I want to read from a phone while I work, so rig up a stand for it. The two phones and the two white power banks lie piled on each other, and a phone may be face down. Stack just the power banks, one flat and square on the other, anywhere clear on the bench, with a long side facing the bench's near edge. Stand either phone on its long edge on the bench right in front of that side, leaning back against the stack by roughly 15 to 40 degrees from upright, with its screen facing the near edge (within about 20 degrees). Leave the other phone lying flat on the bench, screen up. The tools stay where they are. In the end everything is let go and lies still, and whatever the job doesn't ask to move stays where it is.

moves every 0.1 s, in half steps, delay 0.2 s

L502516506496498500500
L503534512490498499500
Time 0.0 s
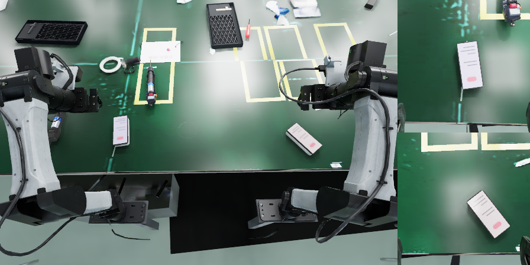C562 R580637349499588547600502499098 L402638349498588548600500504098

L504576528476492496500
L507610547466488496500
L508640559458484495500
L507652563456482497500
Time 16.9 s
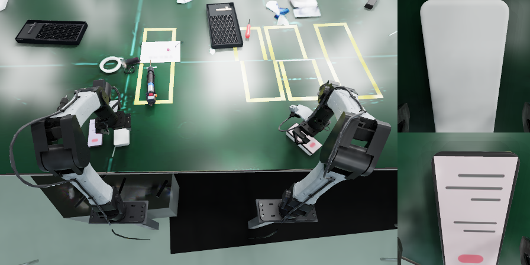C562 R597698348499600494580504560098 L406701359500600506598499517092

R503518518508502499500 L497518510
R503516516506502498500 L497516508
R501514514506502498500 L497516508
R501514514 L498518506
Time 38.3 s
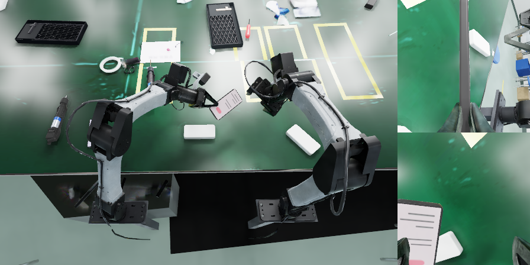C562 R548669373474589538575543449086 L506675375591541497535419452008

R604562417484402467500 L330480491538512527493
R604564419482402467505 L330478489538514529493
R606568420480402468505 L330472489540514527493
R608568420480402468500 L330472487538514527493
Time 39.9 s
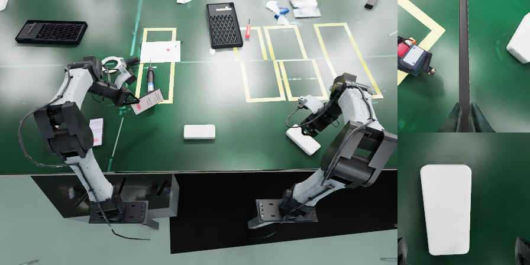C562 R600687354498599511579494561090 L429678381566573516554467423008

R489518465485502509500 L503500480490502493493
R489518465485504509500 L503500480490502493493
R489518465485504509500 L503500480490502493493
R489518465485504509500 L503500480490502493493
R489518465485504509500 L503500480490500493493
R488516467485504509500 L505498484492500493493
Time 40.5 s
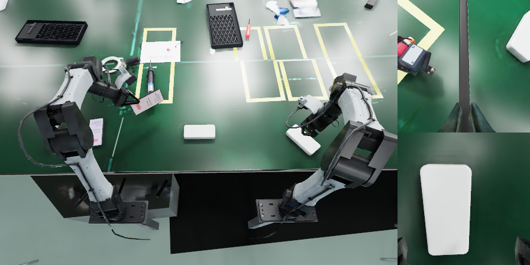C562 R600688354499599511579494561090 L429678381566573515554467422008

R489516465485504509500 L505498486494500494493
R490514471487504509500 L505498486494500494493
R490512471487504509500 L505498486494500494493
R490512471487502509500 L505498486494500494493
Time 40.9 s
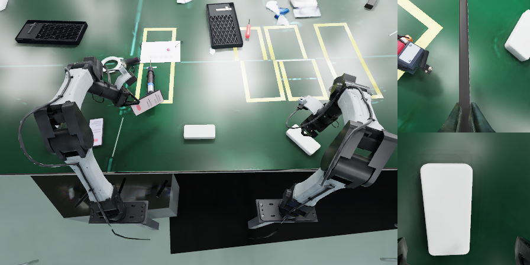C562 R600688353498599511579495561090 L429678380567573514554466423008

R488512473487502509500 L505498486494500494493
R488512473487502509500 L505498486494500494493
R488512473487502509500 L503496488494500494493
R488512473487502509500 L503492492496500494493
R488512473487502509500 L502492498
R488510475489502507500 L502492500
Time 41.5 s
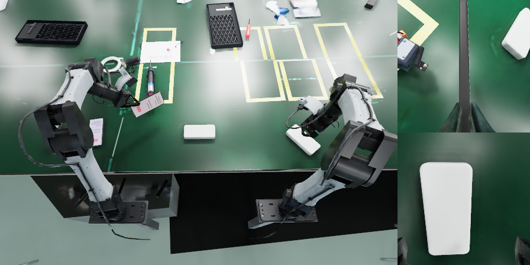C562 R601688353498599510579495561090 L430679379567573512553464423008

R489506483494502506500 L500492502
R493502491 L500492504
R494500498 L500492504
R496500498 L500492504
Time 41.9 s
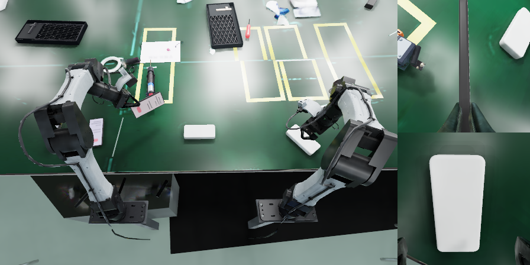C562 R600690350496600506580500561090 L430679378567573511553463424008

R496500498 L500492504
R496500498 L500494504
R496498500 L500494504
R496498500 L500494504
R496498500 L500492504
R496498500 L500492504
R496498500 L500494504
R496498500 L500494504
R496498500 L500494504
R494510504 L500494504
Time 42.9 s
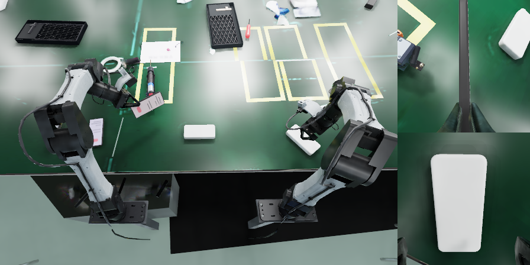C562 R600690350496600505580500561090 L430679378568572511553462424008

R491522507 L500494504
R487548515 L500494504
R486570527502502500500 L500496504
R488580531 L500496504
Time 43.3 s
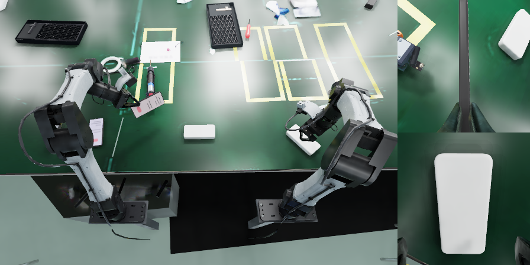C562 R599692349495600504580502560090 L430678378568572511553462424008

R492578533506502496500 L500496504
R500558532510502495500 L500496504
R502544530510502495500 L500498504
R504528528510500495500 L500498504
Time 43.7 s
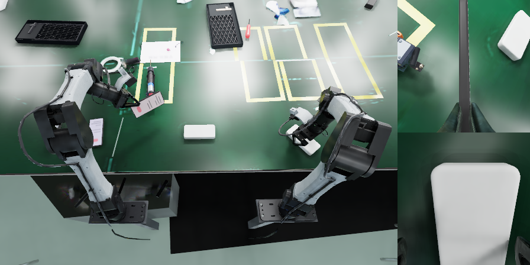C562 R596704349493600501580505559090 L430678378569572512552462424008

R504520526508500497500 L500498504
R503512520506500496477 L500498504
R501506518506500496477 L500498504
R499504512504498498486 L500498504
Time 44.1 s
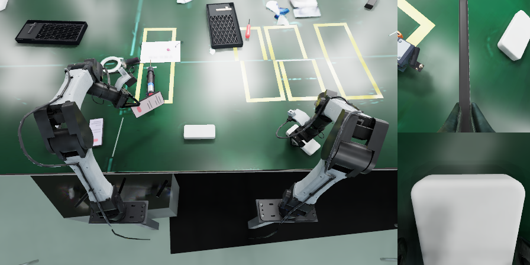C562 R597709351494600503581503559086 L430678378569572511552462424008

R497504510 L500498504
R497504510
R497504510
R497504510502498498484
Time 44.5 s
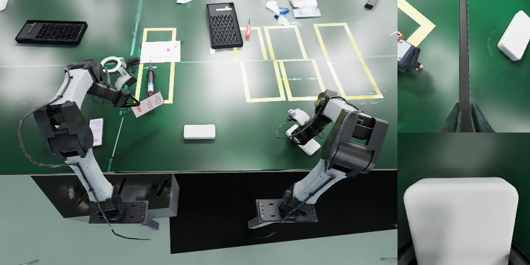C562 R597709352494600504581502559068 L430678378569572512552462424008

R497504510502498498484
R495504508502498500490
R495504508502498500490
R495504508502498500490
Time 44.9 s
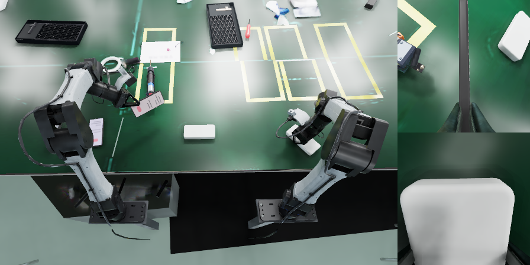C562 R597709352495600505581501559062 L430678378569572512552462424008

R497496512
R499488514504498498490
R501456520510498497490
R504424526512498495490
R498390524512498495490
R496362524514496495490
R458370521514488495490
R421392512510482497490
R370436500502470500490
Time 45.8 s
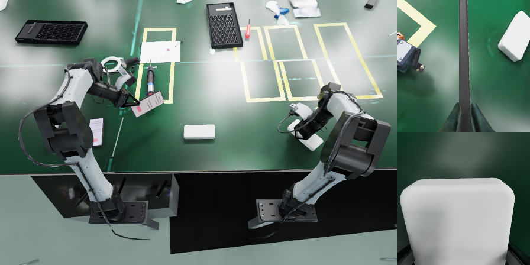C562 R596699355496600507580499560062 L430678378569572512552462424008

R344464493498466500490
R337474504500464500490
R337480514502466500490
R340478518504468500490
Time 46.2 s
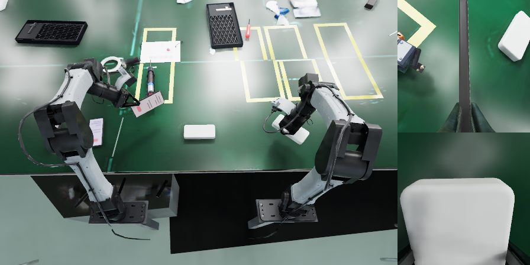C562 R575693355494600505566501575062 L430678378569572512552462424008

R342476524506468500490
R339472530508468501490
R337468530510468501490
R337468528510468501490
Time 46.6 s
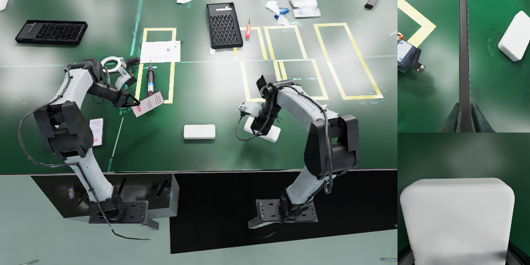C562 R547693355493600501546503589062 L430678378569572512552462424008

R338470524508466501490
R338470522508466501490
R340470520506464500490
R350474519506466500490
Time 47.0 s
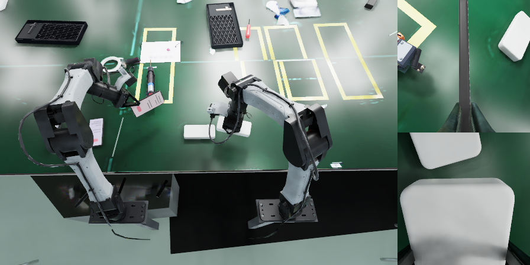C562 R519693358492600500525502597062 L430678378569572512552462424008

R363478514506468500490
R407490511506476500490
R443498508506484500490
R486502501502492498490
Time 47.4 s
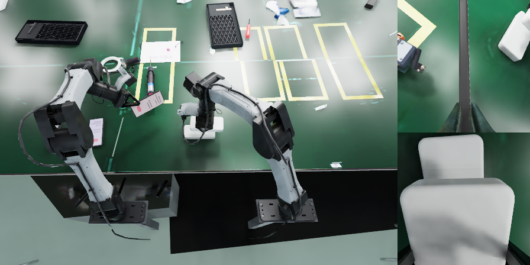C562 R493694360491600500506501600062 L430678378569572512552462424008

R504498504502496498490
R506488506
R506486506504498500490
R505482508
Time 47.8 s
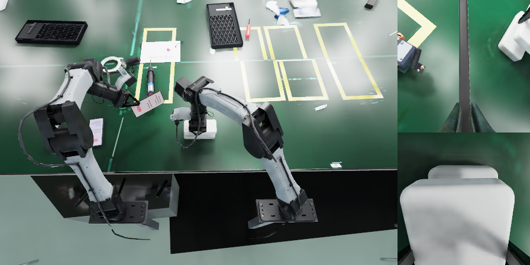C562 R489698359493600497501503600062 L430678378569572512552462424008

R501476512506498502490
R501476512506498502490
R501476512506498502490
R501476512506498502490
R501476512506500502490
R501476512506500502490
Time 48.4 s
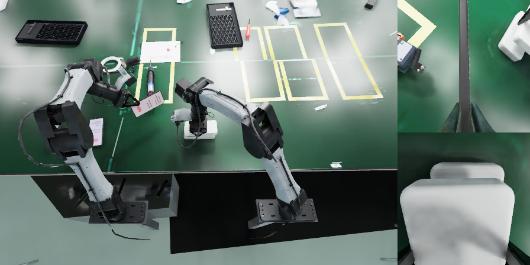C562 R489699358494600496501504600062 L430678378569572512552462424008

R499478512506500502490
R499478512506500502490
R499476512506500502490
R499476512506500502490
R499476512506500502490
R499476514506500502490
R499476514508500503490
R499480512506500502490
R501484510
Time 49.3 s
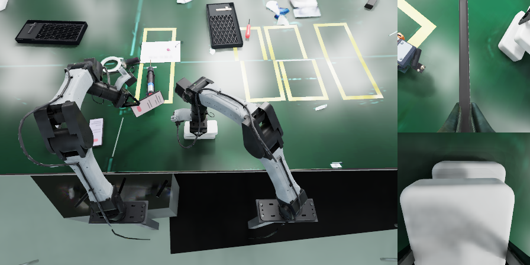C562 R490698358494600496500504600062 L430678378569572512552462424008

R501484510
R495488510506504502490
R491492509506506502490
R489498509506506502490
R489502509506508502490
R489508509506508502490
R491512509506506500490
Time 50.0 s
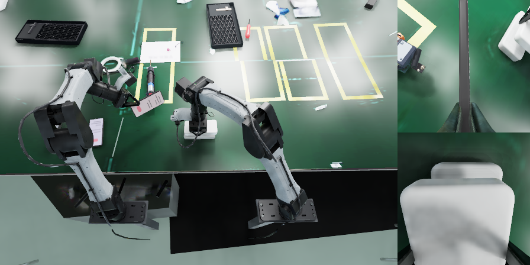C562 R489698358494600497501503600062 L430678378569572512552462424008

R493516508504504500490
R496514506
R498510504
R498506504
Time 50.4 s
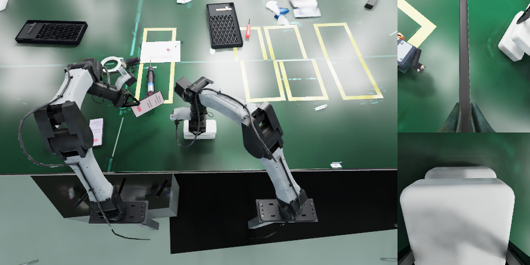C562 R488699359493600498503502600062 L430678378569572512552462424008

R498504504
R498504504
R498504504
R498504504
R498504504
R498504502
R498504502
R498504502
R498502504
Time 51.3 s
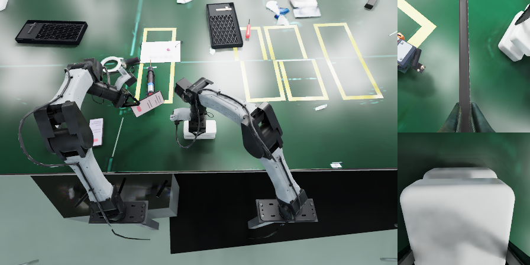C562 R488700359493600498503502600062 L430678378569572512552462424008

R498502504
R496504504
R496508504
R496514506
R496522506
R496528504
R496530504
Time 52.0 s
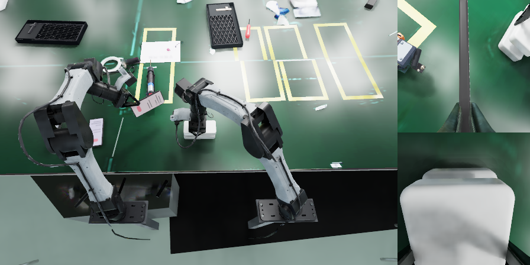C562 R488700359493600498503502600062 L430678378569572512552462424008

R496524504
R494516506
R494510506504502500514
R496508504504502500509
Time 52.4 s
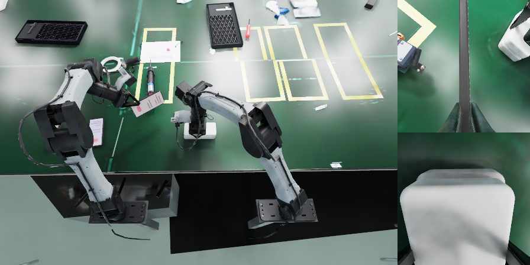C562 R489704359493600497503503600062 L430678378569572512552462424008

R496510504504502500506
R498510502
R500510500
R500510500
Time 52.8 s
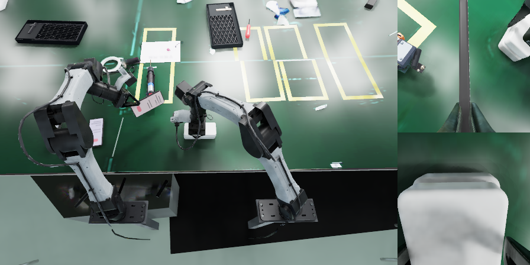C562 R488704360492600498503502600071 L430678378569572512552462424008

R500508500
R500506498502502498509
R502502500502502498509
R504482500502502498507 L517486489506506500493
R504460498 L534474478510512501493
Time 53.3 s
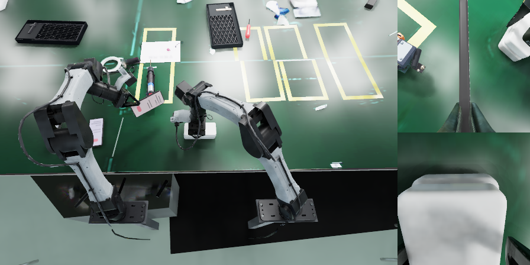C562 R488704360492600499503502600077 L430678378569572512552462424008

R522434498502512498500 L576476453510524501493
R536414499504520500500 L614480428508538501493
R579410492508544505500 L643482408508548501493
R613408492511564509500 L649486405508552499493
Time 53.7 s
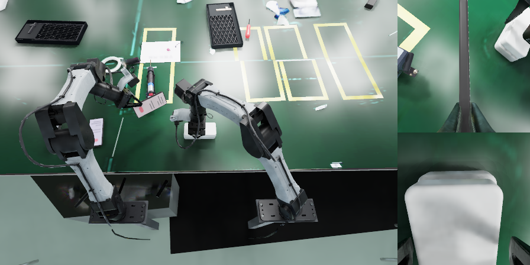C562 R488700359493600498504502600080 L435678376569572509548463421008

R643418492515580513500 L643492406508550499493
R642426504519588515500 L641492408508548499493
R636436508521592516500 L634506418506546498493
R632442508521594516500 L630516423502544500493
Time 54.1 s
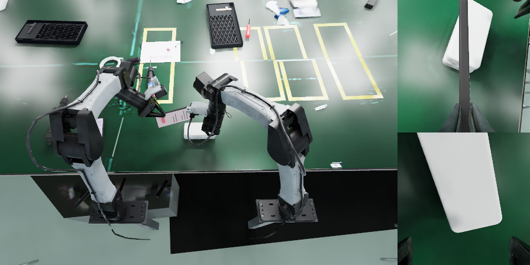C562 R507687355490600502533501595080 L460678362569572489524463410008

R632446504521594516500 L592540443500530500493
R636446502519594515500 L559564460496520502493
R634446502519592515500 L527574482496508502493
R632448504517588513500 L506572496
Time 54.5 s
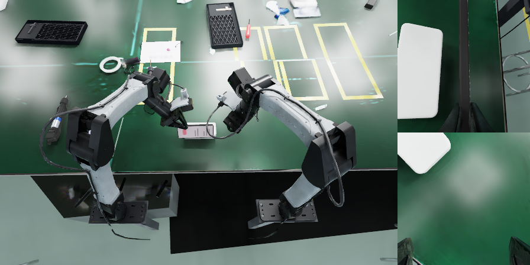C562 R529678354487598515571498570080 L481680350565571474501465407008

R602464502513570511500 L502550500
R576478498510552507500 L502530500
R540494497504532502500 L500518498
R520502497502518500500 L499516492
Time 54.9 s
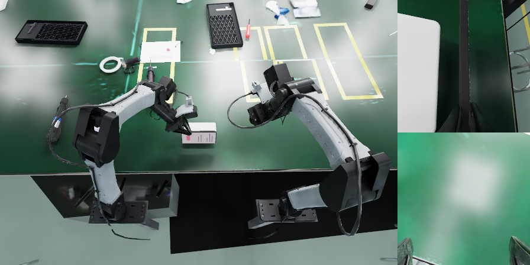C562 R548669355489595529594500535080 L483689350564571472500463407008

R510504501502510498500 L497514490
R510504501502508498500 L497514488496500504493
R510504501502506498500 L497512488
R510504501502506498500 L497512488
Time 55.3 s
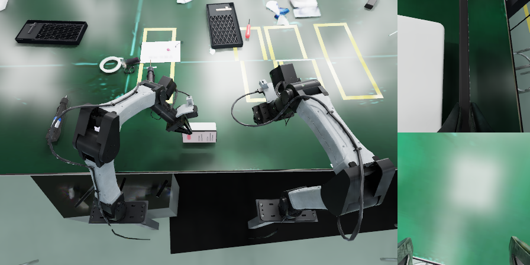C562 R551668354490595530596502528080 L483689351565571473500465406008

R510504501502506498500 L497512490
R508504503502506498500 L497514490
R508504503502506498500 L495512490
R508504503502506498500 L495512490
R508504503502504498500 L497512490
R508504503502504498500 L497514488
R508504503 L497512488
R508502503 L497512490
R508502503 L495512490
R506500504 L495512490
R504498504 L497512490
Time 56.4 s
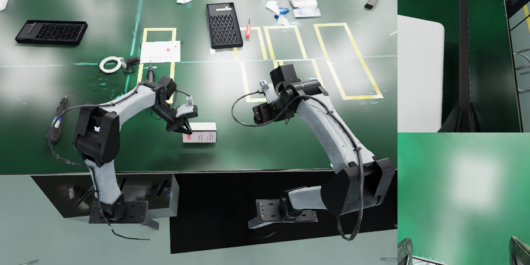C562 R551669354490595529596502527080 L483689351565571473500465406008

R504498504 L497512488
R504498504 L497512488
R504498504 L497512490
R504500504 L495512490
R504498504 L495512490
R502498504 L497512490
R502496504 L497512488
R502496504 L497512488
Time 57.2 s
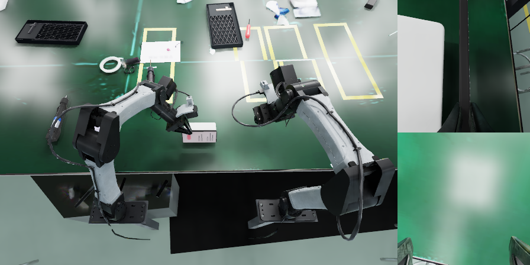C562 R552669354491595529597501526080 L483689351565571473500465406008

R502496504 L498520496
R502496506 L502528502
R500496506 L504534506
R500498504 L505532508498498502493
R500498504 L505524508
R500498504 L505516508
R500496504 L504520504
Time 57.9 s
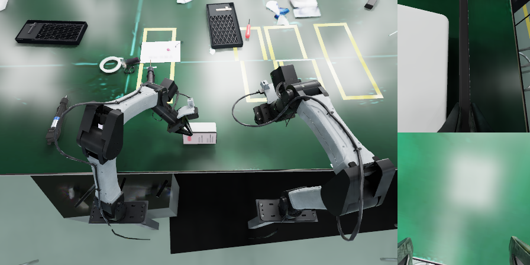C562 R552669354491595529597501526080 L483694351564571471500463407008

R500496504 L502524500
R500498504 L500522498
R500498504 L498520496
R500498504 L499520492
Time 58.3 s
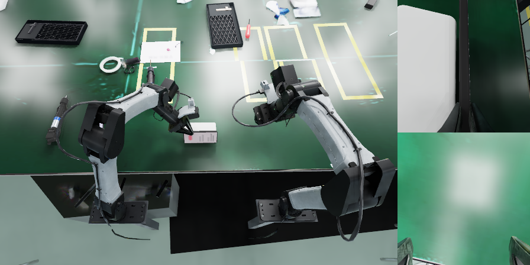C562 R552669354491595529597501526080 L484695353565571473501464407008

L497520490
L497518490
L495518488494500504493
L495516488494500504493
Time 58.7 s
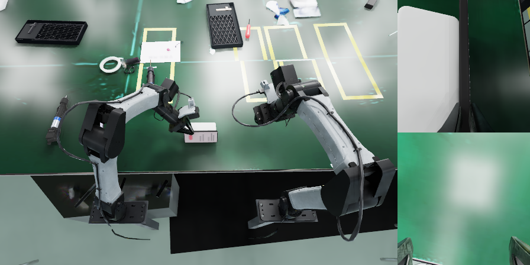C562 R552669354491595530597501526080 L484696353565571473500465406008

L497516488
L497514490
L497512490
L497512490
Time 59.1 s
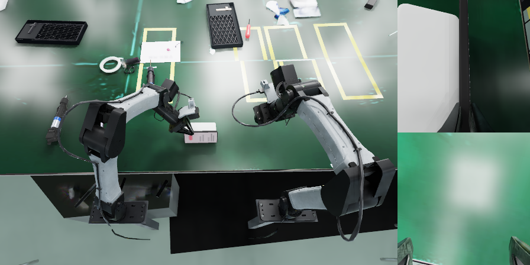C562 R552669354491595530597501526080 L484696353565571473501464407008

L497512490
L497512490
L497512490
L497512490
L497510492
L498506496
L498504498
L498504498
